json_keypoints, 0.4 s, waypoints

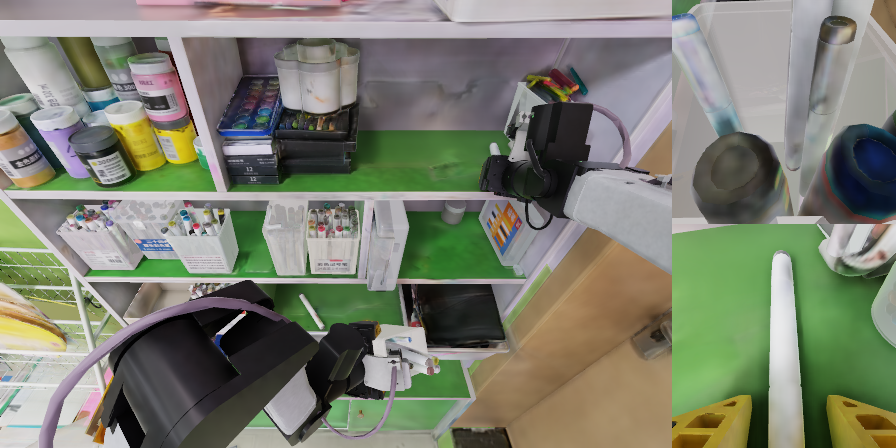R 553 -315 274, 83 -21 -51, -24 -97 -1, 38. L 332 -81 -2, 55 -63 -54, -76 -12 -64, 76. Camera 61 3 605, 73 1 -68, 1 -100 0
{"right": {"points": [453.3, -290.5, 334.9, 560.4, -287.2, 273.7, 546.5, -343.0, 273.4]}, "left": {"points": [265.8, -5.2, 63.7, 295.5, -86.7, -32.1, 368.7, -75.3, 28.9]}}

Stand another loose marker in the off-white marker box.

{"right": {"points": [454.0, -289.3, 332.1, 561.0, -285.3, 270.6, 547.3, -341.4, 270.3]}, "left": {"points": [265.8, -5.6, 64.4, 311.4, -84.5, -18.2, 352.7, -78.1, 16.2]}}
